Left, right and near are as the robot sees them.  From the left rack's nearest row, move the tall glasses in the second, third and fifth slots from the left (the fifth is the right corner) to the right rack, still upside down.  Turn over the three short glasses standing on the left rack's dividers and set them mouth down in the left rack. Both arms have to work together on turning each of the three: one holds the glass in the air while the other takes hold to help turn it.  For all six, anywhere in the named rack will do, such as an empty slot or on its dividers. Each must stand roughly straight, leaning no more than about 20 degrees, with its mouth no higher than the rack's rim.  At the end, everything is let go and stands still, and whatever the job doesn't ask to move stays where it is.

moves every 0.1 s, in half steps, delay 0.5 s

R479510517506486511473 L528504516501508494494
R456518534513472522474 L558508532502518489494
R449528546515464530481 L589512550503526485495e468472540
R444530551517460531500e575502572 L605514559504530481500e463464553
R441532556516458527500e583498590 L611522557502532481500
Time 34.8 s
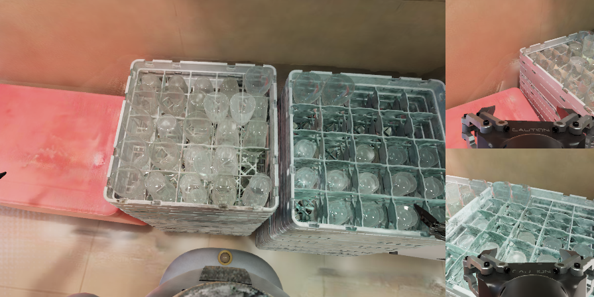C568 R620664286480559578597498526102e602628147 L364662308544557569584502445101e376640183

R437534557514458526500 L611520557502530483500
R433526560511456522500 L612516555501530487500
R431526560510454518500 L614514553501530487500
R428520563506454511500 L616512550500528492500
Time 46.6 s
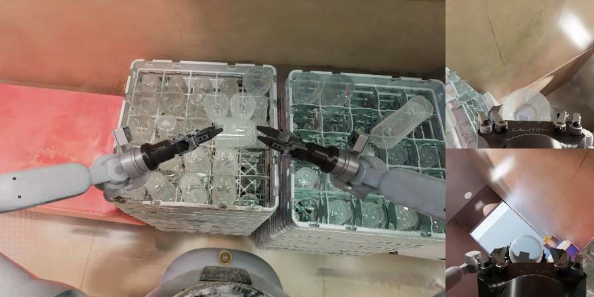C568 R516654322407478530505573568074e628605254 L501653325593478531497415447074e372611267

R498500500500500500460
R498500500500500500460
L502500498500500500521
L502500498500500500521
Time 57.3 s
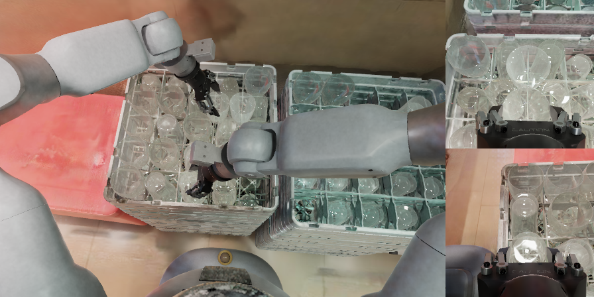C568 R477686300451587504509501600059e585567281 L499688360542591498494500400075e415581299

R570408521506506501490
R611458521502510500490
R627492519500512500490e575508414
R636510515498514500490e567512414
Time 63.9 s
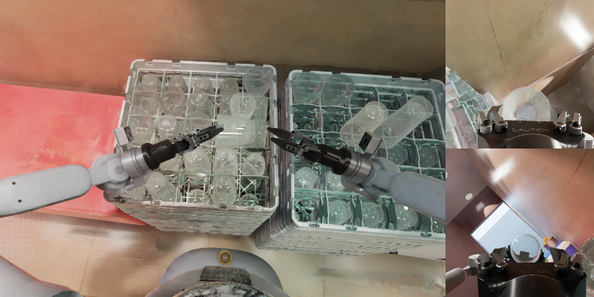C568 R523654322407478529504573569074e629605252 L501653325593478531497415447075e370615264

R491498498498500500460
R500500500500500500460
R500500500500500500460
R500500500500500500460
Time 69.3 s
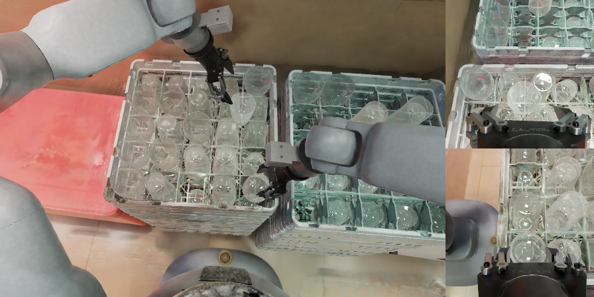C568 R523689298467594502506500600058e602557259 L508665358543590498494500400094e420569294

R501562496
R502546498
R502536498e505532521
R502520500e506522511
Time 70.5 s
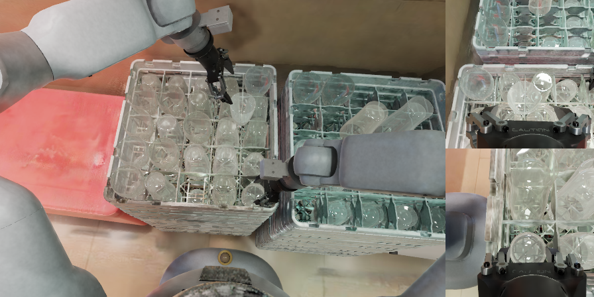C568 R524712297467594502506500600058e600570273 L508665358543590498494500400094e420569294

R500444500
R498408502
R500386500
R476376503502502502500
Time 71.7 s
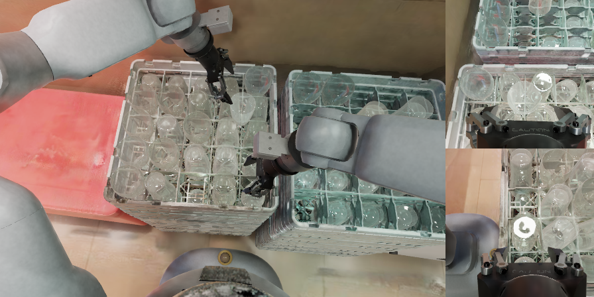C568 R510678299461592504509499600070e600554257 L508665358543590498494500400094e420569294

R405502498501502512500
R448502497499500506500e482526531
R487502497e503518514
R500500500
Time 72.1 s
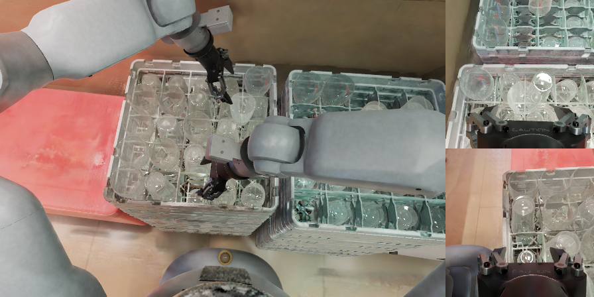C568 R477676299447585507513499599074e587558272 L508665358543590498494500400094e420569294

hold
hold
hold
hold
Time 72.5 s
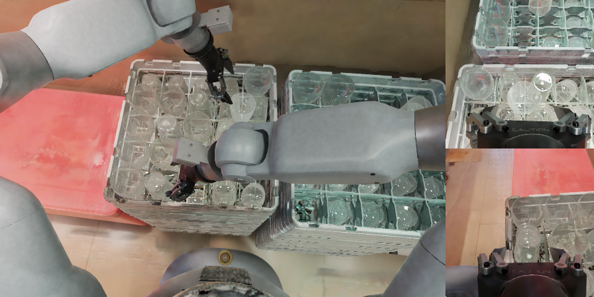C568 R465676299443582508514500599074e580561280 L508665358543590498494500400094e420570295

hold
R482526504 L513528501
R465550508 L527554502
R458564503 L536570494
R459564507e471576555 L538568498
R466552505e489578545 L531552499
R471536500 L522538497
R474530502 L520530500
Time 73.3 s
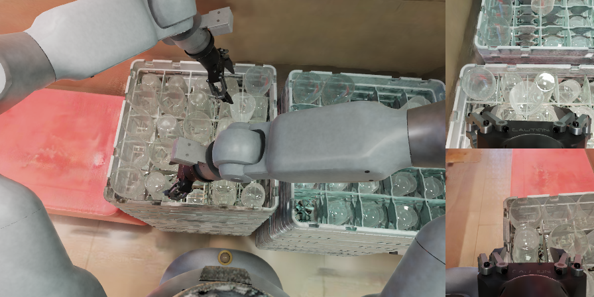C568 R462681300443582508514500599074e578566284 L510670359542591498495501400094e421572296

R476532501e491552523 L520534500
R486520501500500500460e506548517 L514520497500500500460
R493506497498502502460 L506504499500500500460
R498498500500500502460 L504498499500502500460
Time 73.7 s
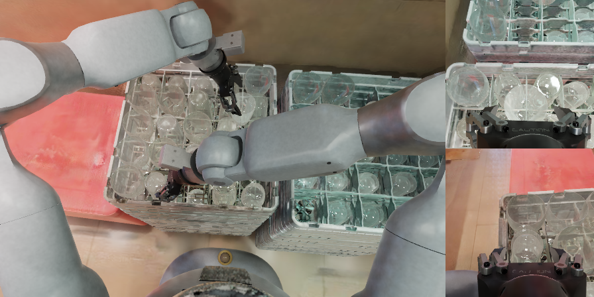C568 R455692301443582508514500599074e572578292 L515682358542591498494501400094e426578301

R500498498500500500460 L504498499500502500460
R500500498500500500460 L504498501500500500460
R500500498500500500460 L502498500500500500460
hold
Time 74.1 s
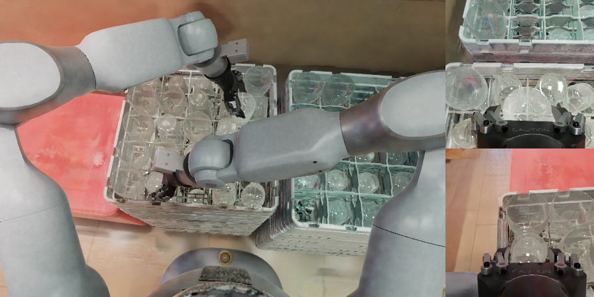C568 R452696301443582508515500599058e571584296 L518686358542591498495501400075e428580302

R502474500
R504450501
R498424502
R497414503
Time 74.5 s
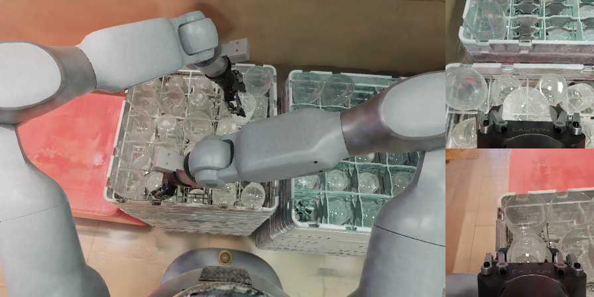C568 R452696302443582509515500599058e572583295 L518686358542591498494500400075e428580303

R496388501
R496366501
R492352502
R495352503e506404427
R533380509e532414415
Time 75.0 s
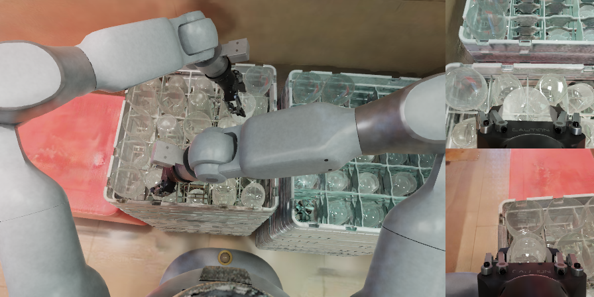C568 R453684302444582508515500599058e575576291 L518686358542591498494500400075e428580303

R575410516504504501490
R616460515502506500490
R629490509502504500490e598494413
R638508504498506500490e592498406
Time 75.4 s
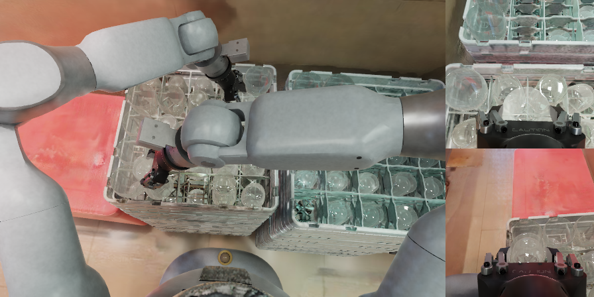C568 R453656300444582506514502599058e582564280 L518686358542591498494500400075e428580302

R636504505500506500490
R637504509500506500490
R633502508500506502490
R633502516500508502490e561526407
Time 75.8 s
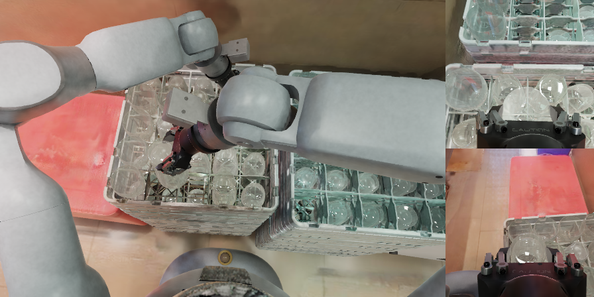C568 R474645304444582510517500599058e596557264 L518686358542591498494500400075e428580302

R630504523498508502490e544518412
R630504541500512500490
R627502556500516502490
R621502567500516502490
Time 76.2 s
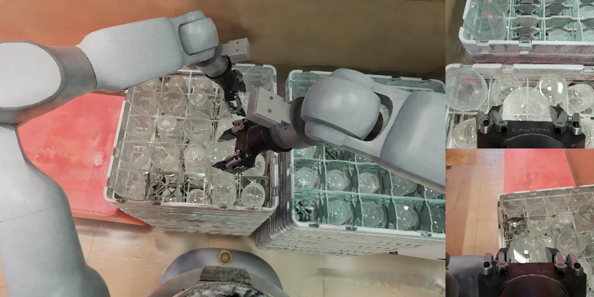C568 R503647305444582512520499598058e614562245 L518686358542591498494500400075e428580302

R617504577500516502490e503500485
R617504583502518502490e495490497
R619506584502520498490
R615506585500518500490
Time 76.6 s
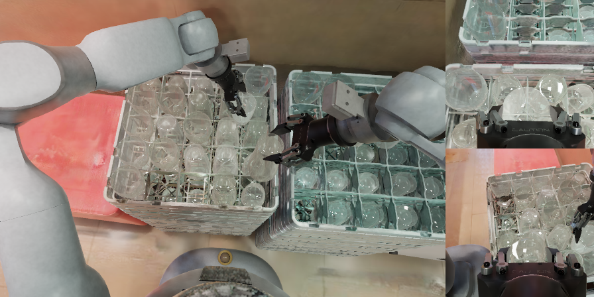C568 R530649312445582515527500596058e624568232 L518686358542591498494500400075e428580302

R613508584500518500490
R592520566502516500490
R566530549502510500490
R532544524
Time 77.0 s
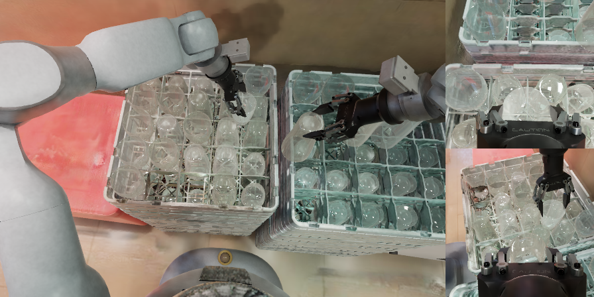C568 R554650328447582522538500592058e625571230 L518686358542591498494500400075e428580302

R512550508
R498540498
R497532497
R496514501
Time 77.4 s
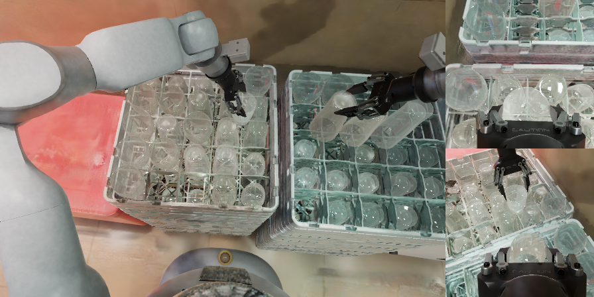C568 R573655341449582527547500588058e625572234 L518686358542591498494500400075e428580302

R498504500
hold
hold
hold
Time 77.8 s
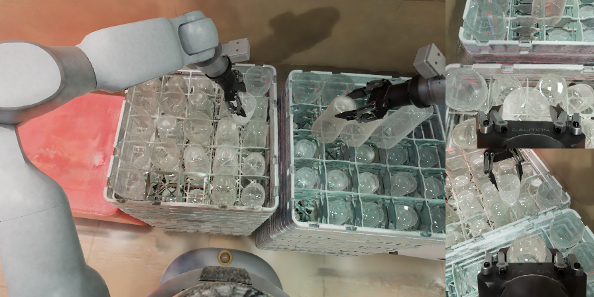C568 R575663342450582527548500588058e626574237 L518686358542591498494500400075e428580302

hold
R498498500500500500518 L500476500
R498498500500500500518 L500452500
R498498500500500500515 L503418503
R498500498500500500505 L500400502
R512468491 L498384498495494489490
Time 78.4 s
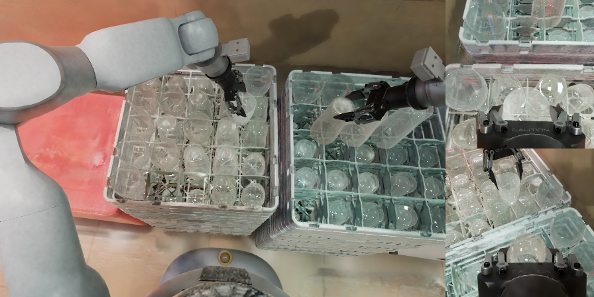C568 R574664342450582527547500588058e626575237 L518686358542591498494500400075e428579302

R527438484 L492380492489488480490
R500432455 L480426476478478466490
R464444422 L481468459471472451490
R419466409496500519500 L471502451464470449490e382558467
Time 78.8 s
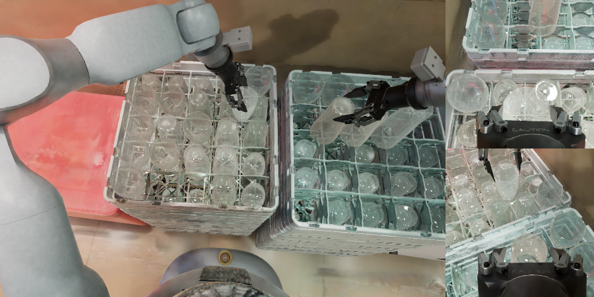C568 R574664342450582528547500588074e626575236 L518674357541591497493500400075e426575300

R400484418493502534500 L474502448466472448490e393560460
R411506448485504552500 L477504450466472450490
R420510479484504565500 L472506449464470449490
R439522495480510568500 L476502448466470448490
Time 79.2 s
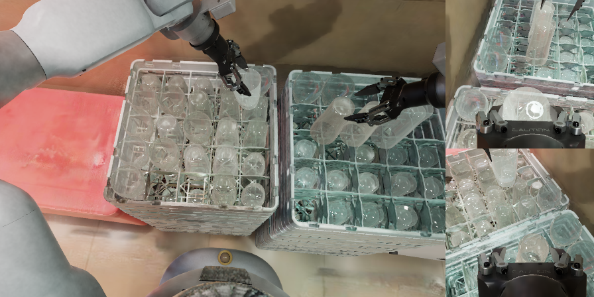C568 R574652333450582528549500587074e629577227 L516654353564577493507486401075e411573292

R439524495480510568500 L476498448466472448490
R439524493480508566500 L478498447466472448490
R437526491480508566500 L477498450466470448490
R437528491480508566500 L476500448466472448490
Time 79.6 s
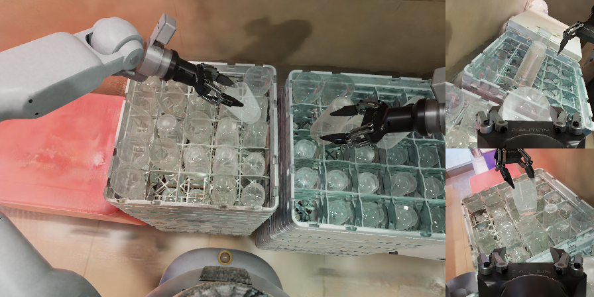C568 R554649322424560524546525585074e633587220 L510654344589545495517457411075e389588283

R436530489478506566500 L478500446466472448490
R444530490481504555500 L482502455470476455490
R453528490485504544500 L485502460476482464490
R476516495491502523500 L491498479488492482490
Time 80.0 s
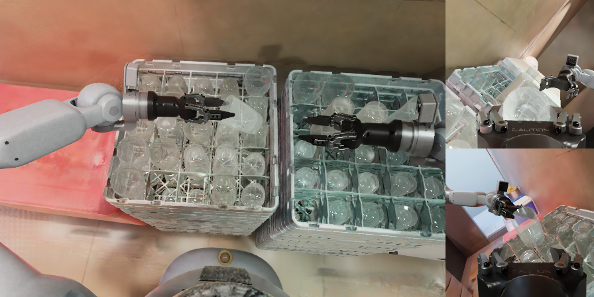C568 R541650322405517525530555578074e634595229 L505653335599507511513432428075e376603272

R490512494495498505500e501518504 L498502490495500495490
Re503508493
hold
hold
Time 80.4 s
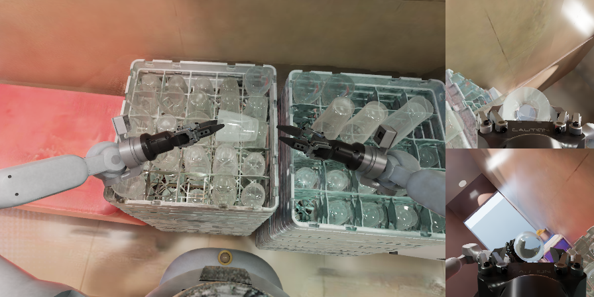C568 R529653321407479530506572569074e631601245 L501652327593479530499416445075e371612265

hold
hold
hold
R477498505
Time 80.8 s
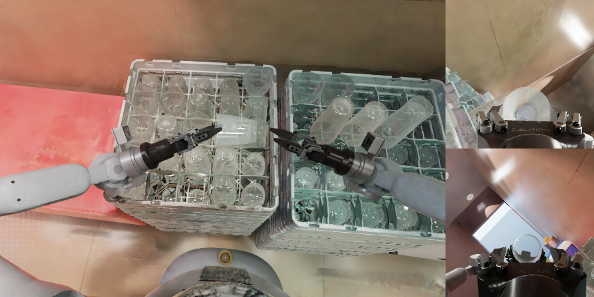C568 R528654321407477529504573568074e630605249 L501653325593478530497415447075e370614265

R453496510
R442490505
R447492503
R453496502
R457498499e493510516
R475498497500500500460e499510504
R491496498500500500460
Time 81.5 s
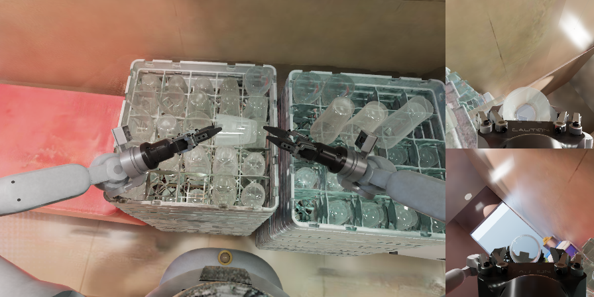C568 R521654323407478530504573568074e629605252 L500653325593478530497415447075e370614265

R498498498500500500460
R500498500500500500460
R500498500500500500460
R500498500500500500460
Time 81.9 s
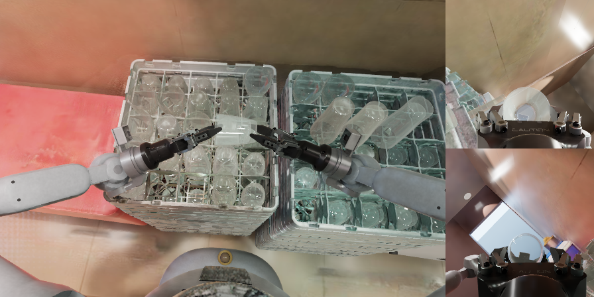C568 R514654323407478530504573568064e627606256 L500653325593478530497415447075e370614265

L502498498500500500521
L502498500500500500521
L500500500500500500517
L498504502500498502506
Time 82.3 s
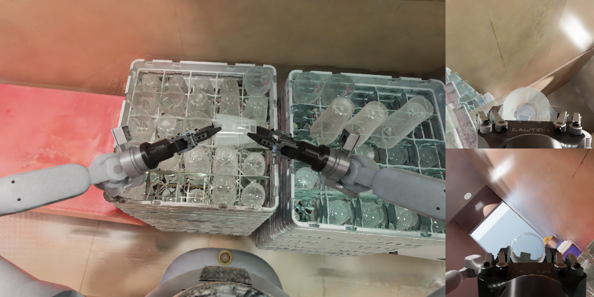C568 R513654323407478530504573568057e627607256 L500653326593478531497415447075e370614265

R520498496502498498490 L462504504
R539500493503496495490 L426504506
R515502493508492480490 L406514519513510522500
R479504486513488466490 L406520521526522543500
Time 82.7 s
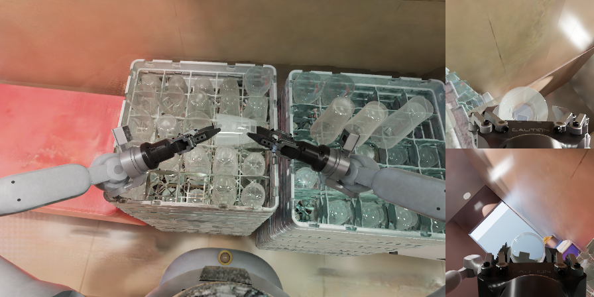C568 R514654323407478530505573568057e628606255 L501652325593477530496415447094e370614263

R449492474520480453490 L414514535534522552500
R437496467522474442490 L430516534537524555500
R431490466526470439490 L437512532537528555500
R431494464526470439490e464414514 L438512534537528555500
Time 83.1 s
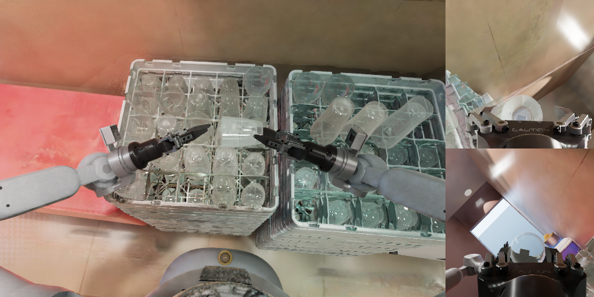C568 R518655321405485526508572569057e628602252 L490653324595482524498417444094e367612257

R431494464526472439490e452410523 L438512534537528557500
R429492464526470439490 L439510532537528555500
R430494462525468437490 L441508531537530555500
R433496466527470437490 L441510529535530556500
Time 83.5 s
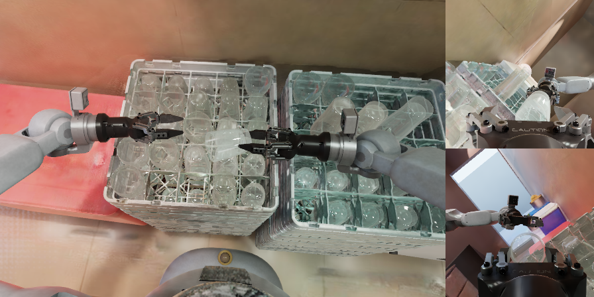C568 R506657316403523510521554581057e625588252 L475656328598518502513437423094e366606253

R431498466526472439490 L442508527535528556500
R431498466526470439490 L440512525535528556500
R443520476521474446490 L451510519529526547500
R451540484519480457490e341442511 L464508512523522538500
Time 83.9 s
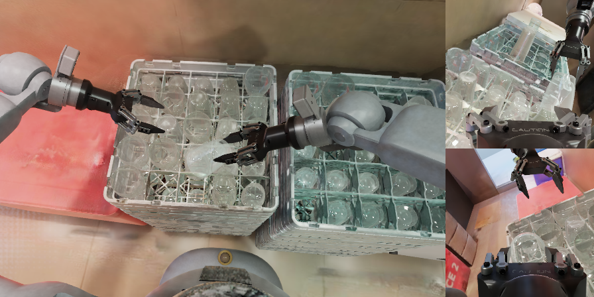C568 R493658309423564498522529593057e609567258 L463658333581558491513468406094e369597257

R476574493509490477490e397486527 L479508507513512520500
R490592500503496495490 L496504501503504505500
R504598501 L496506501e505484497
R503590493 L494504501e505482497
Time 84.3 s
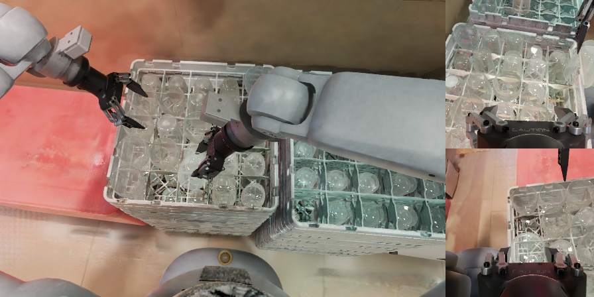C568 R482659302454589499511507599057e585548263 L453659338554584495501493400094e373588261

R501550496e502534536 L497502503
R502516498e510520518 L497504503
R496498501 L497502503
L497502503
